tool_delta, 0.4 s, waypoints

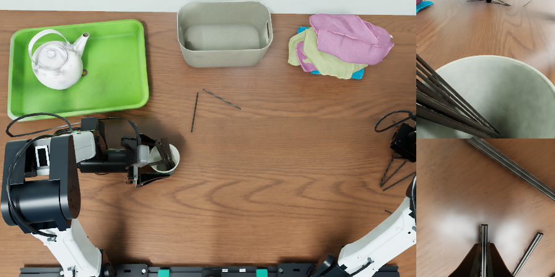R 533 889 268, -3 100 -3, 83 1 -56, 3. L -81 840 230, 97 23 7, 7 0 -100, 66. Camera 904, 3 94 33, 100 -3 0

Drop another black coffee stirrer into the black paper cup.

R475462413514525480497 L500500500500500500499
